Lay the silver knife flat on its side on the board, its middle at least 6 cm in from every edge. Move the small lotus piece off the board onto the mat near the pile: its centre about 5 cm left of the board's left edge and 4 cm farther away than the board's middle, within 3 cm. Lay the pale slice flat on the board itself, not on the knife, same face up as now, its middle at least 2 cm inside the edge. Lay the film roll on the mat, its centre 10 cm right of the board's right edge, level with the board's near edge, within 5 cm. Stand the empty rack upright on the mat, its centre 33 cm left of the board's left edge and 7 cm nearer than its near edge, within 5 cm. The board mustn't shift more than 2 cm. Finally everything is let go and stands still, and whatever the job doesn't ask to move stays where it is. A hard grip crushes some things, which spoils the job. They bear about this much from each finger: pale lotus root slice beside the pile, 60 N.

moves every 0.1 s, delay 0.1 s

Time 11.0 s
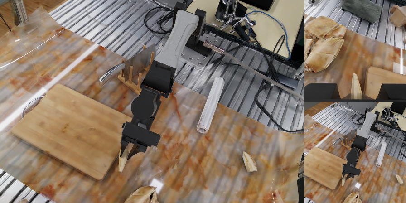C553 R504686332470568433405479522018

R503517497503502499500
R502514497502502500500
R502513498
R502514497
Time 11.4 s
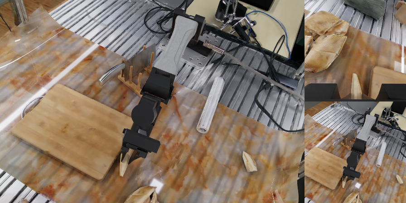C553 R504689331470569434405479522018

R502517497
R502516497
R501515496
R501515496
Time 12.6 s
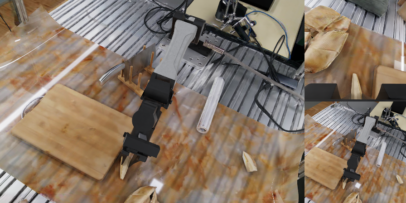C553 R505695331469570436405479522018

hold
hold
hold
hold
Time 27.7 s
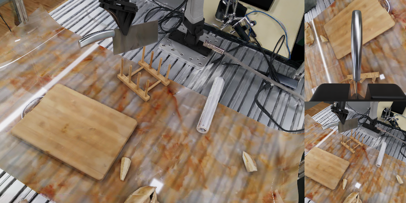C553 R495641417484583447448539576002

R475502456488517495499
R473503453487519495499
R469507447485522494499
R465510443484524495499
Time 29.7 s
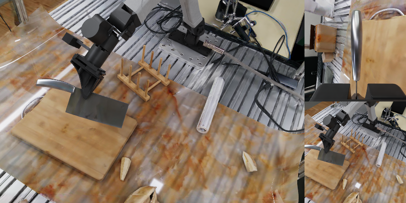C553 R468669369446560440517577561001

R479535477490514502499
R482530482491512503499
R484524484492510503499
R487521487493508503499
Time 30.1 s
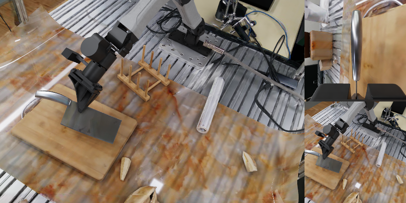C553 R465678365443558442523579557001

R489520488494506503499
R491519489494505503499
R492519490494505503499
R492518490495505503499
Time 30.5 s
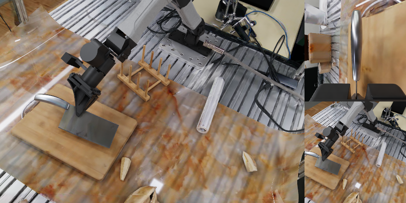C553 R464681364442557442524580555001

R493516491495505503499
R494518492496505503499
R495519492496505503499
R495518493496504503499
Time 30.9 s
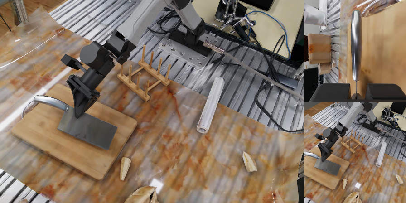C553 R463682364441556442523581554001

R496517493496504502499
R497516494496504502499
R497516494496504502499
R497516494496504502499
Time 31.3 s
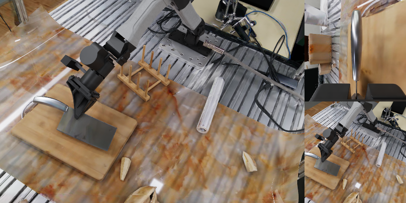C553 R463683363441555442523581554002

R497517495497504501499
R498515496497504501499
R498508497498503501499
R497502498498502502499
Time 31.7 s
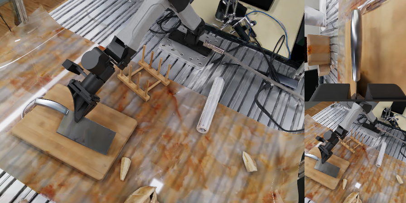C553 R463686362439554442524583551002

R497502500
R498501501
hold
hold
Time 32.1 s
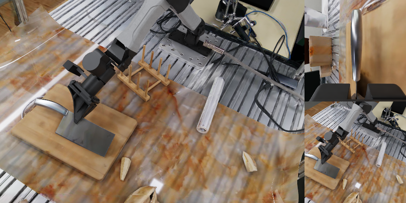C553 R463686362438552442523583550002

hold
R500502503503500499516
R501503505505500498516
R503504508508500496532
R505505511512500494514
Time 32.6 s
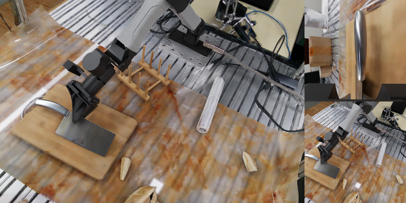C553 R463687362438553443524583551026

R507504516519499491517
R508498518523499490505
R511482521523498491508
R516474527522498491500
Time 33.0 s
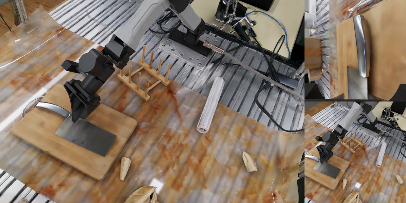C553 R463687365442567454532571562045

R529465525519494494500
R539452522515491497500
R549454514512485502505
R555462507511481505505
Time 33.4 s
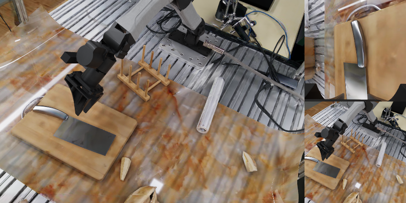C553 R470675367444570456528566570048

R554481507511481504500
R554497508513480504500
R553502509513480504500
R546498508511481505500
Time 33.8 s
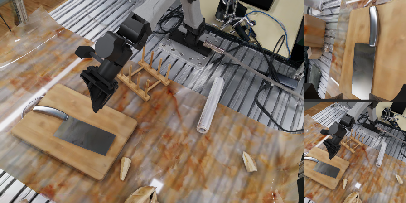C553 R483674366449572452515562577049

R546487504509480507507
R547480501507479509507
R543480502506480509500
R545482502506479509500
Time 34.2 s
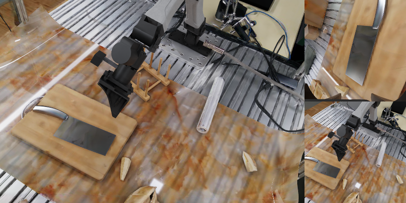C553 R497672364453572448497558582057

R546485502507479509500
R542488504507481508500
R544488503507480508505
R545489504507479509505
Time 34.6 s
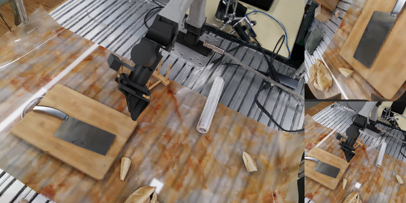C553 R509670361458570443479554581058

R541490506507481508500
R544490505507480509500
R545491505507479509500
R540492507507481509500
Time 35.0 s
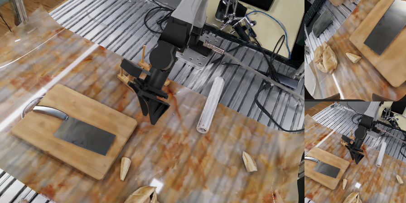C553 R524669357465570437459549577061

R541493507507481509500
R542494507507480510500
R538495508507482509500
R541496508508481510505
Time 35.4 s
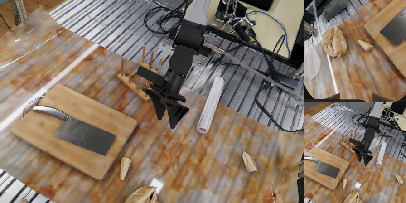C553 R536669355471569434445544571061

R541497508508480510505
R537497509508481510500
R538499509508481510500
R538501508508480510500
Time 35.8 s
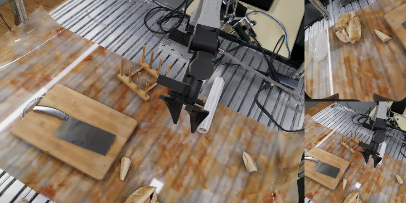C553 R549670353478569432430537561066

R535501508508482510500
R537503506509481510500
R538506505510481510500
R534508505510482510500
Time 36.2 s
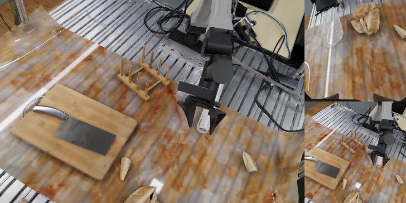C553 R564669350485568428417531546066

R535516507512481511500
R536520509513481511500
R532520509513482511500
R535519509512481511500
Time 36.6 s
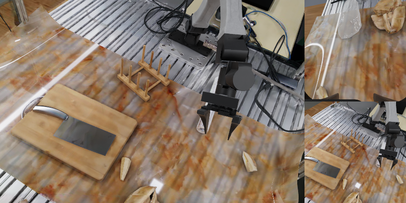C553 R575672348492570429409524534066

R535517508512480512500
R532516508512481512500
R534516508512481512500
R532518511512481512500
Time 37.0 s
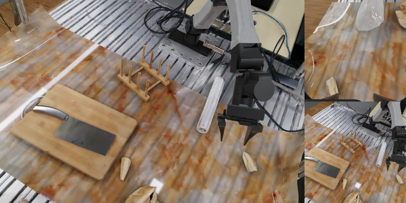C553 R588674345499572430403516519066

R529518511512482512500
R517516514511486510500
R512514514511488510500
R509512514511489509500
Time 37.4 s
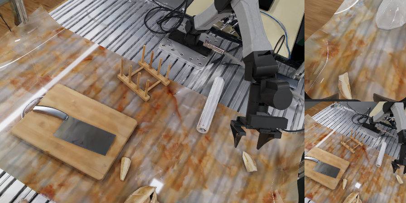C553 R598677344503574433401510506066

R511511511510489509500
R511512513510489508500
R510513515510490508500
R506512515510491508500
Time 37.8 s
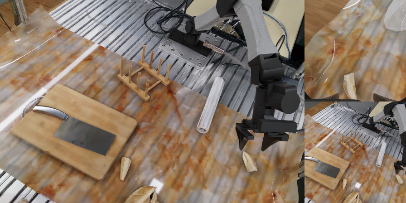C553 R602678343505575434400507500066

R504511514510492507500
R504511514509492507500
R505511514509492507500
R504511515509493507500
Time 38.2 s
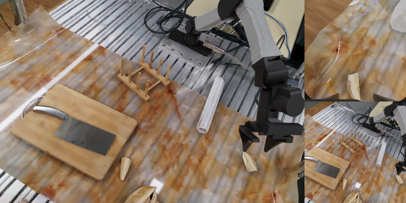C553 R605679342506576435400504496066

R501509515509494506500
R498508515509495506500
R495508515508496505500
R495508514508496505500
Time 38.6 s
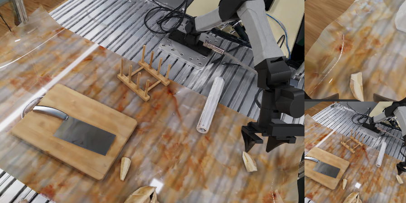C553 R606679342506576436400503494066

R495508515508496505500
R496508514508496504500
R497507512507497503500
R498506509505498502500
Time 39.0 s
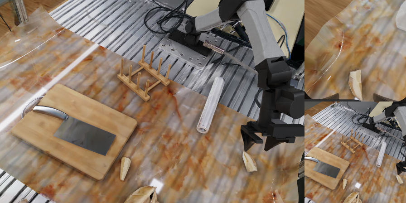C553 R605681344505579439400500491066

R499504507504499501500
R500502504
hold
hold
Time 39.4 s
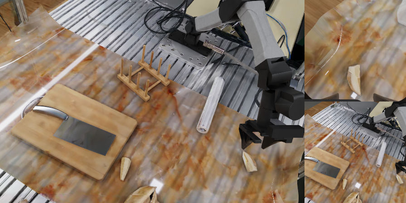C553 R605682346505581442400499491066

R502499499
R501499498
R501499498
R501499498
R501499498
R501499498
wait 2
R503511489
R505519481499502500500
R505524478
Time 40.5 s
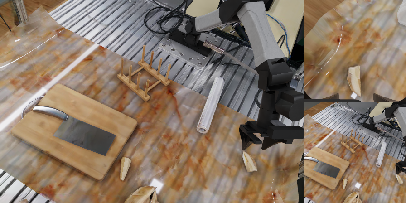C553 R606685343505581442400499491066

R503525483
R502519486
R502512487497502499500
R502507486496502498500
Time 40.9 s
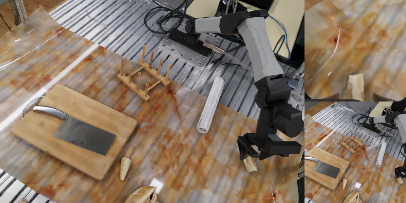C553 R607693340504583444400498491066

R502503487496502498500
R501503488496502498492
R500504490496502499492
R500505491497502499500
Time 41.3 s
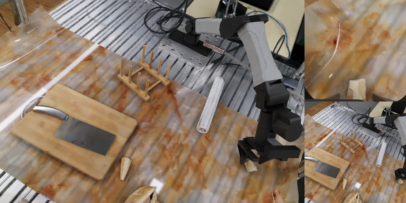C553 R607695338504582443400499491056

R499507492497502499500
R499509493498502499500
R499506494498502499500
R499503495498502499500
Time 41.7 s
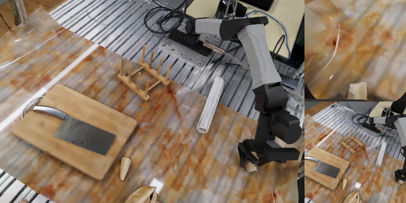C553 R607697338504582443400499491058

R498501495498502499500
R498501495498502499500
R498501495498502499500
R499501495498502499500
R500501496
R500501498
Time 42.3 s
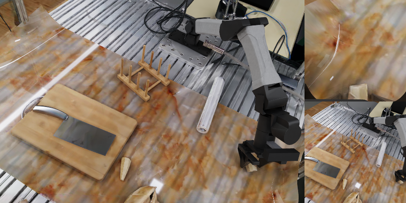C553 R608697337505581441400499491058

hold
hold
R499502502
R498502502
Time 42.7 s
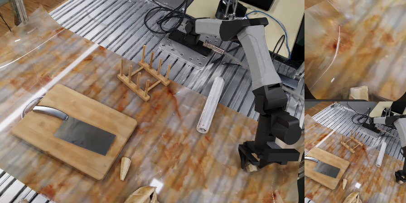C553 R608697336505580441400500492058

R498502502
R498502502
R499502502
R498502502
R498502502
R499502502501500501465
R499501501500500501465
R499500501500500500479
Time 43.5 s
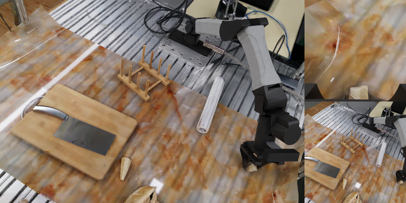C553 R608697336505580441400500492030

R499500501500500500494
R499501501500500500494
R499501501500500500494
R499490503500500500504
R498481505
R497471507
R497461509
R497462509
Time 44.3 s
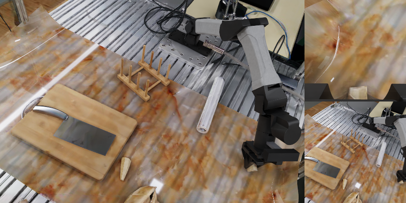C553 R608697338504582442400500492030

R498463507
R499463502
R500465500497500499500
R500465499497500499500
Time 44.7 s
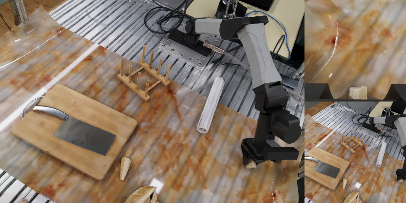C553 R607697339504583444400499492030

R500465498496500499500
R501466496495500499500
R502470494494500499500
R502481494496500499500
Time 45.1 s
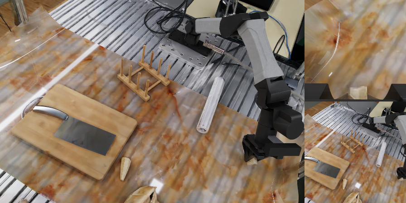C553 R607687339505581441400500492030

R500496497
R499508501
R498513504503500501500
R499513504503500501500
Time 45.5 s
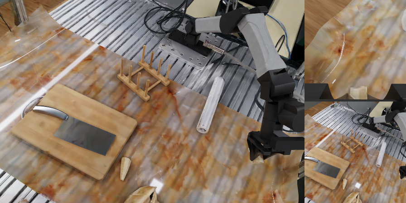C553 R607685338505579439400500492030

R499512503
R499512503
R499512503
R499511502
R499511502
R499511502
R485508506
R470503508
R459495509
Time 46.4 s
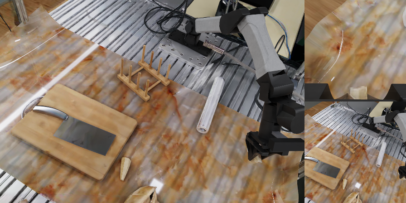C553 R602694343501585447400498494030

R467475498495499499500
R472454490489497497500
R473447489486496497500
R469451494488495497500
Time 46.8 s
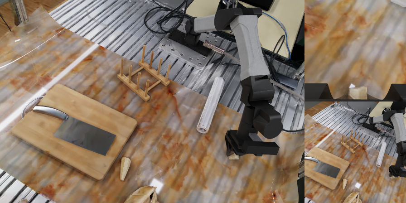C553 R589692346499586449400497496030

R477458492489496497500
R474461491489496497500
R473462494489495497500
R470461498490494497500
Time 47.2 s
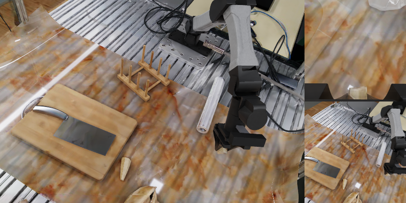C553 R578690349499586449400497497030

R477461493489495497500
R474460492488495497500
R473462494489494498500
R469464497490493498500
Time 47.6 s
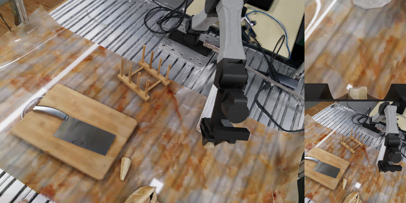C553 R569687350500586449400498498030

R475465494490494498500
R473466496490495499500
R472468499490494499500
R467469501491494499500
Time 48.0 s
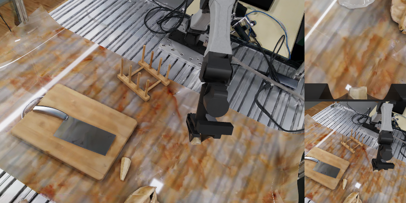C553 R558686352500586448400499498030

R474469497490494499500
R471470497490495500500
R471471499490494500500
R467472500490494500500
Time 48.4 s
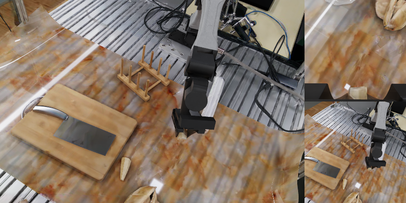C553 R546685355501586448400500498030

R474472497490494500500
R471473497490495500500
R470475498491494500500
R466477499491494500500
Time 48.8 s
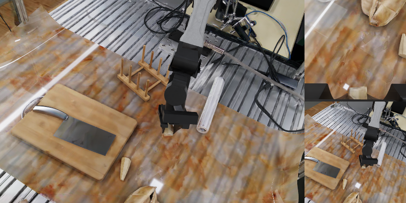C553 R534685358502585447400501498030

R473477497491494501500
R470480498492494501500
R470483497493494501500
R465485497493494501500
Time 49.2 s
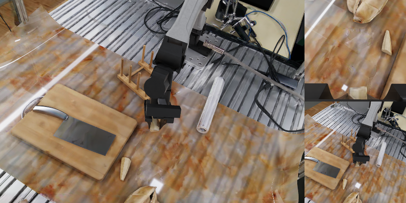C553 R523685361502584445400500498030

R472486495493494501500
R469492497494495501500
R469497499496494500500
R464498499496494500500
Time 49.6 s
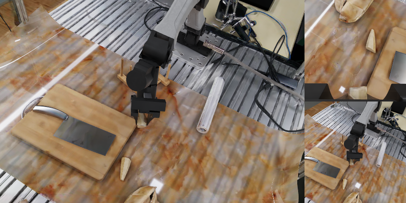C553 R512686363501583444400500498030

R471495498496495500500
R472496499496495501500
R477496497495494501500
R477497495495494500500
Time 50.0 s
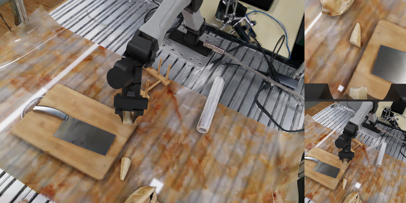C553 R502688366501583445400500497030

R479498495495494500500
R483495495495495500500
R490496494495495501500
R495497492495495501500
